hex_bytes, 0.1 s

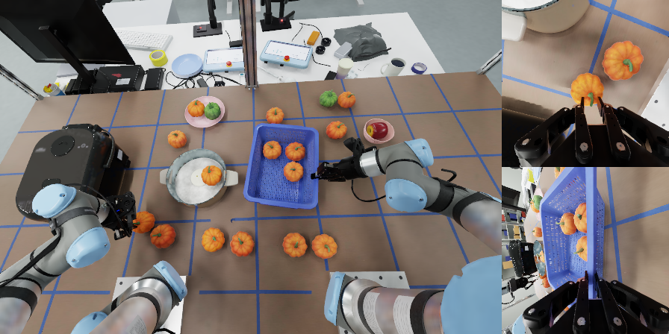R 206 701 287, -66 74 10, 74 67 -11, 14. L -465 730 130, 0 100 0, 33 0 -94, 30. Camera 806, -4 90 43, 100 5 0

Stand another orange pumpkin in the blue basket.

800800800800800800FFD7F87FD806800800800A9C
